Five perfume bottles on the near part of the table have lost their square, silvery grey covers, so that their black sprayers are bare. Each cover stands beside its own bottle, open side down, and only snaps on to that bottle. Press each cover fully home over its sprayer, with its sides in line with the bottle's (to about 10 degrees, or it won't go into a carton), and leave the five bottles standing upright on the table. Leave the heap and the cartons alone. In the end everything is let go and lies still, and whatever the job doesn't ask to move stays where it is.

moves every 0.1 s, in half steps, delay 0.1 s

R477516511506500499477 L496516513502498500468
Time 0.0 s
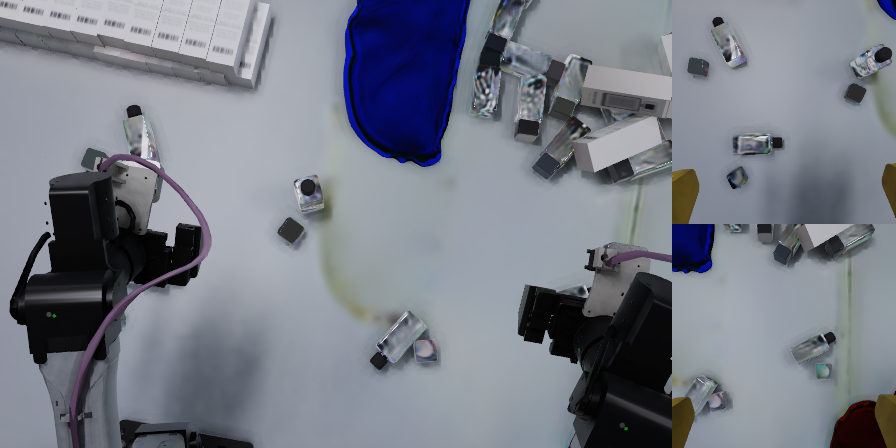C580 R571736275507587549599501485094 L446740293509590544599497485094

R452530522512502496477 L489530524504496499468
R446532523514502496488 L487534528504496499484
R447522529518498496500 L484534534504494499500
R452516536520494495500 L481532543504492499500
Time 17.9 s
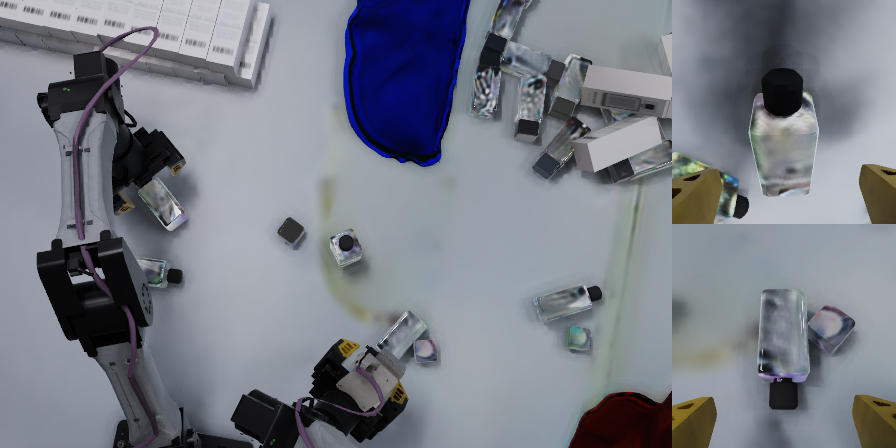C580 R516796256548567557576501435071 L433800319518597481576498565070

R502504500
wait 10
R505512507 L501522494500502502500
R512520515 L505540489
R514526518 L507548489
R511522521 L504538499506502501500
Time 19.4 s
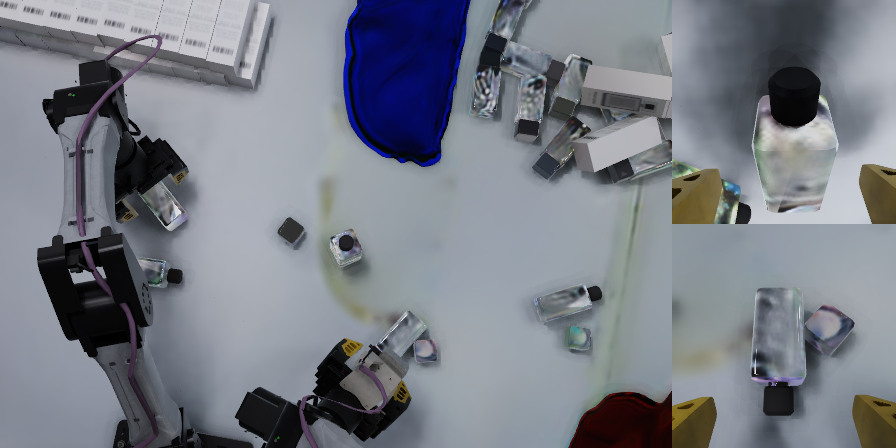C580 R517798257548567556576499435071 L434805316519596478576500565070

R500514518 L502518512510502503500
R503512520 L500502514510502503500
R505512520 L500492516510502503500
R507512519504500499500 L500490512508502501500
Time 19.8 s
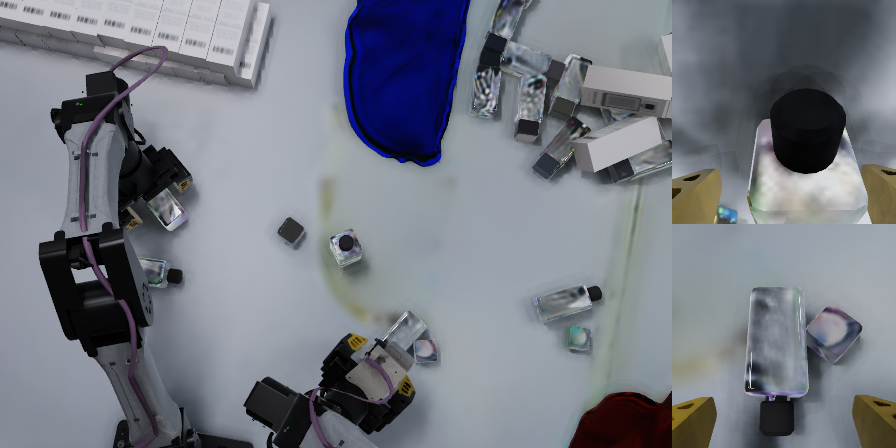C580 R519801259548568555576499435071 L434810315519596478576500565070

R505510520 L501488508506502501500
R505508520 L501488506506502501500
R507508521 L501488506
R507506521 L501490504
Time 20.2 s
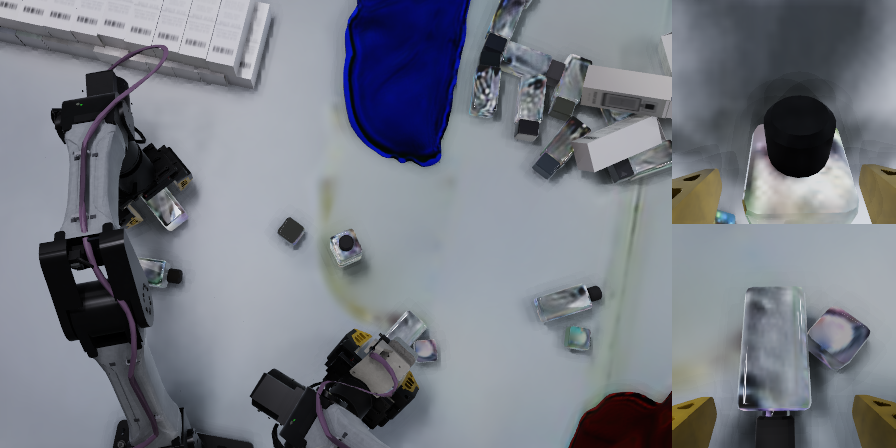C580 R521804260548569554575499434071 L434809316518596480576499565070

R503502520506500499500 L500494502
R500498516506500499500
R500494512506498499500
R500492512506498499500
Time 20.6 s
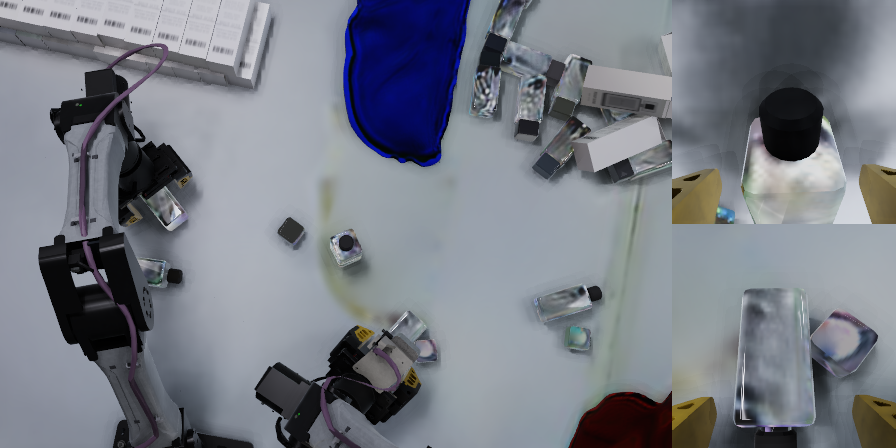C580 R521805261548569554575499434071 L434809316518597482577498564070

R499492510506500499500
R501492510506500499500
R501492508506500499500
R499494506
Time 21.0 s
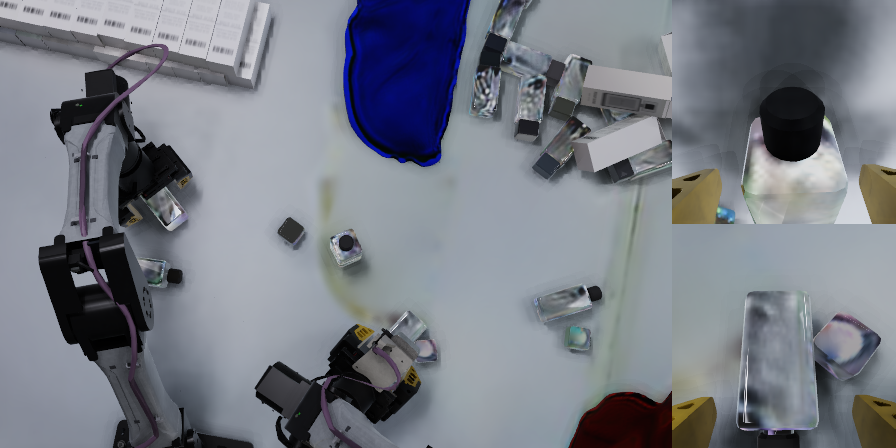C580 R521805262548568555575499434071 L434809316518597482577498564070

R499496504
R498496502
hold
hold
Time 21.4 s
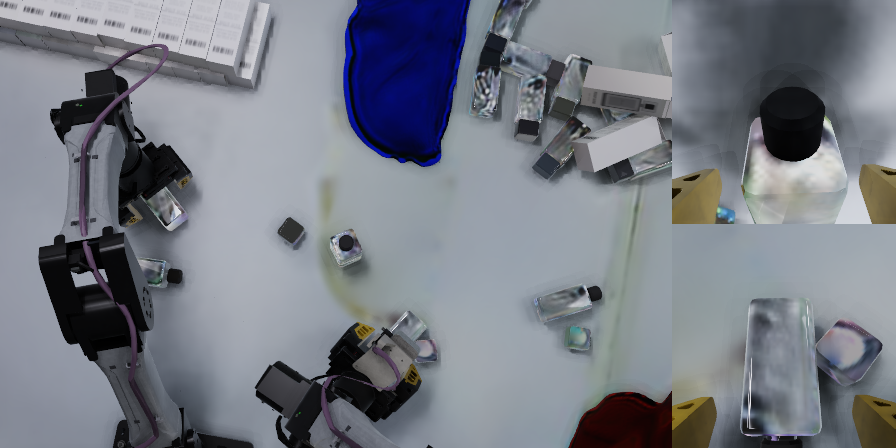C580 R521805263549567556576500435071 L434809316518597481577498564070

hold
R498498500500500502460 L500500500500500500460
R498498500500500502460 L500500500500500500460
R498498500500500502460 L500500500500500500460
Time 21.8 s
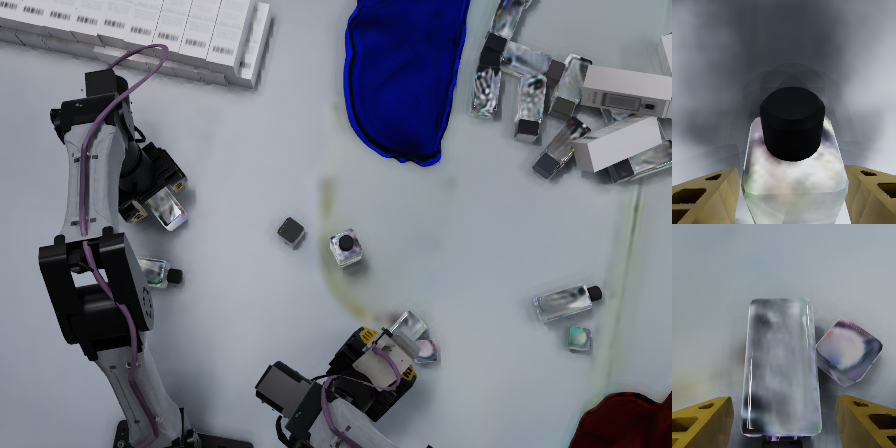C580 R521805263549567556576500435044 L434809316518597481577498564043

R498498500500500502466 L500500500500500500465
R498498500500500502466 L500500500500500500466
R498498500500500502466 L500500500500500500466
R498470500495502507490 L498488500501500510490
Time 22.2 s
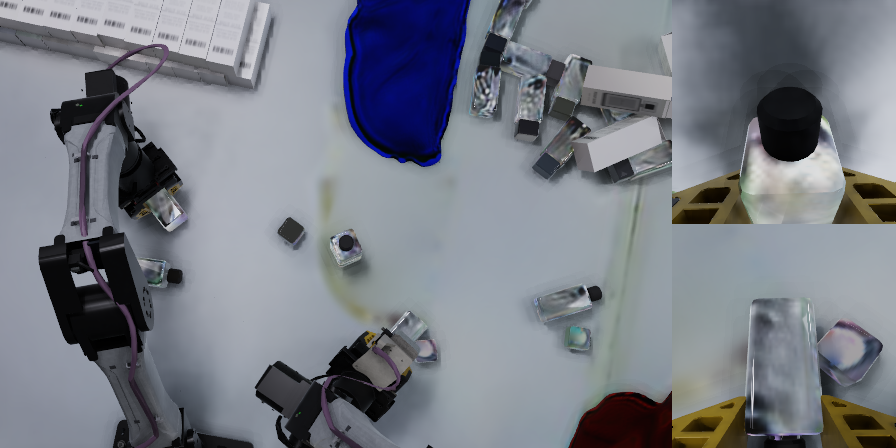C580 R521805263549567556576500435034 L434809316518597481577498564034

R498440500491506511490 L498476500503498522490
R500440500489506509490 L496474502503498522490
R499442496484506516490 L494470503508496529490
R506456487476508521490 L488470504511492537490
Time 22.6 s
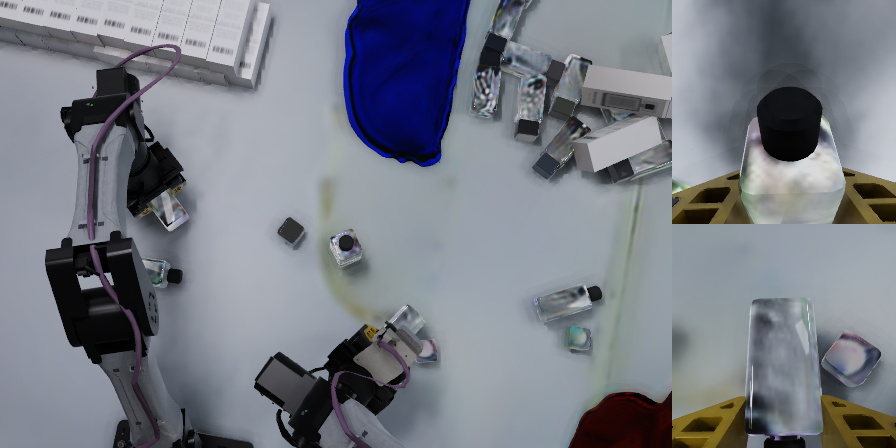C580 R520797264544571555573507432034 L435807316511598482578503562034

R506460485470508530490 L486472502512490545490
R498458486471508538490 L485470508516488548490
R492466485467506541490 L481472510518486548490
R488474483465504543490 L477472511520484550490
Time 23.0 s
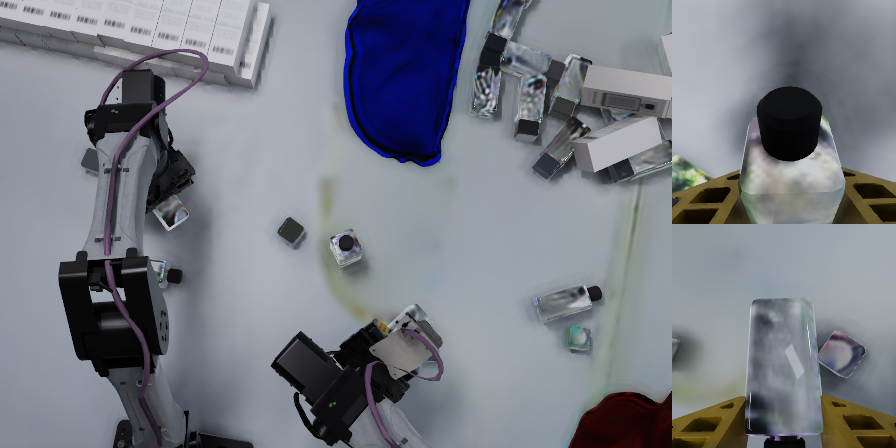C580 R522788265533584544566513426034 L436803316490599488576516563034

R484478486463502545490 L473472513524484549490
R478478487466500547490 L475472513526484549490
R472478487468498546490 L476470515530484549490
R468478490470496546490 L474468519532482548490
